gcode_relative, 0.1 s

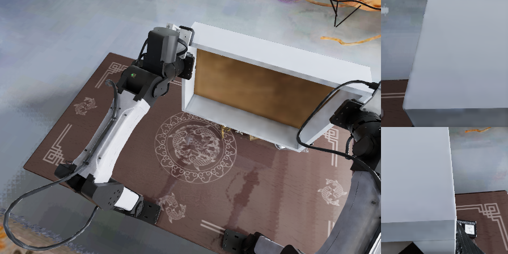R 423 -317 393, 85 -10 -51, -14 -99 -5, 16. L 468 159 385, 88 -9 -47, -10 -100 2, 14. Camera 41 12 828, 40 13 -91, 30 -95 0

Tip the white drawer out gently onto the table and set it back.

T1 G91 G1 X-11.3 Y18.6 Z-2.7 A0.0 B3.1 C-0.2 S0.0
T2 G91 G1 X-11.6 Y19.0 Z-3.2 A0.1 B3.1 C-0.1 S0.0
